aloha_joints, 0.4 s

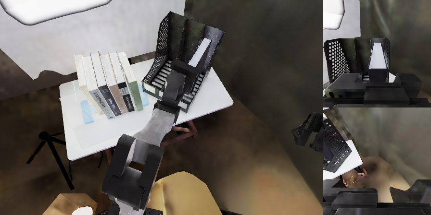R joints 1 72 71 -41 1 1, 337 -247 219, 75 -1 -66, -1 -100 0, 73. L joints -9 107 65 35 10 2, 541 132 166, 94 -33 -12, -33 -94 -1, 29. Camera 93 168 744, 44 8 -90, 19 -98 0
[-0.165, 1.868, 1.128, 0.616, 0.168, 0.028, 0.39, 0.018, 1.256, 1.239, -0.709, 0.018, 0.015, 0.99]

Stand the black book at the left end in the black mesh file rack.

[-0.180, 1.911, 1.106, 0.614, 0.141, 0.025, 0.00, 0.018, 1.256, 1.239, -0.709, 0.018, 0.015, 0.99]
